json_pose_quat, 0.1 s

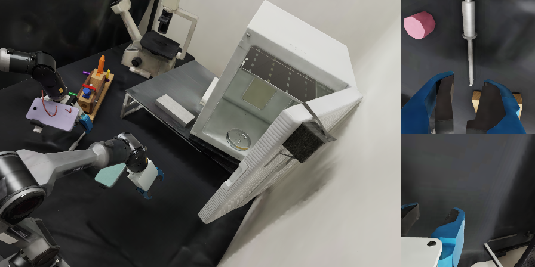R 345 -365 93, 50 -13 -86, 86 18 47, 52. L 380 -6 56, 32 -14 -94, -27 93 -23, 35. Camera -174 -509 867, 74 13 -66, 47 -80 37
{"right": {"position": [0.345, -0.365, 0.093], "rotation": [0.238, 0.631, 0.729, 0.118], "gripper": 0.052}, "left": {"position": [0.380, -0.006, 0.056], "rotation": [0.151, -0.155, 0.972, -0.095], "gripper": 0.035}}

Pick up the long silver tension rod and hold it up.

{"right": {"position": [0.345, -0.365, 0.094], "rotation": [0.237, 0.631, 0.729, 0.117]}, "left": {"position": [0.382, -0.008, 0.026], "rotation": [0.122, -0.167, 0.976, -0.063], "gripper": 0.033}}
